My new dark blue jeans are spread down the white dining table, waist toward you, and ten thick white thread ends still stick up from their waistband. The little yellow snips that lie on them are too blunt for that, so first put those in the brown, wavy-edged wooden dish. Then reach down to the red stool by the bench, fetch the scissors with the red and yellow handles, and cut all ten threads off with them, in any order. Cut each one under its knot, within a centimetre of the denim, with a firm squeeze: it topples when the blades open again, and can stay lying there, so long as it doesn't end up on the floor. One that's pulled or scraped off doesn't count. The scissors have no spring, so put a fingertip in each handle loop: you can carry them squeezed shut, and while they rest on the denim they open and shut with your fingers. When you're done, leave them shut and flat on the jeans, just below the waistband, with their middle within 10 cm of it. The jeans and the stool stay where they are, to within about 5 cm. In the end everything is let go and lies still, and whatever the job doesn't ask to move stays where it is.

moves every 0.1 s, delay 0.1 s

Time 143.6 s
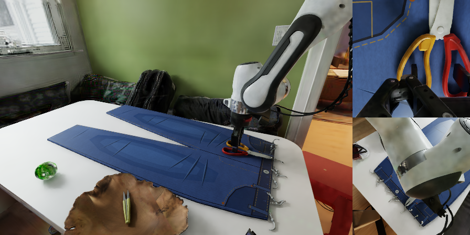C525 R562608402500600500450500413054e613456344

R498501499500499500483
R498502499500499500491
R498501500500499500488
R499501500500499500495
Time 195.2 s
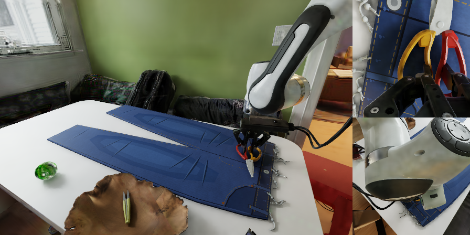C525 R571606393500600500403500524022e609450334

R499507497
R498504497
R498502498
R497501498
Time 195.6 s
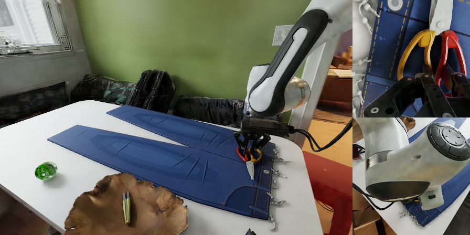C525 R571608393500600500403500525022e608451334

R497501498
R498501497
R499501498
hold
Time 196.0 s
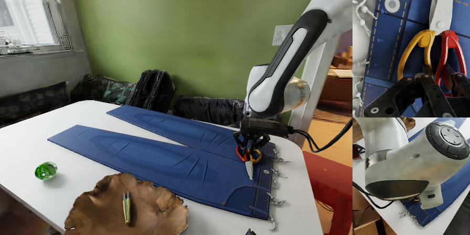C525 R570608392500600500403500526022e608451334

hold
hold
hold
hold
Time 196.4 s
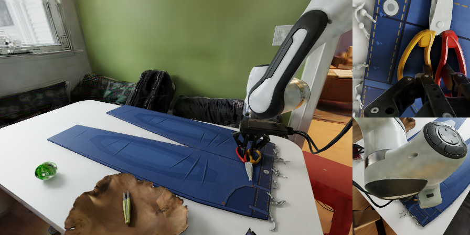C525 R570608392500600500404500527023e608451334

R501500501500500499514
R501500500500500499507
R500500500500500499507
hold
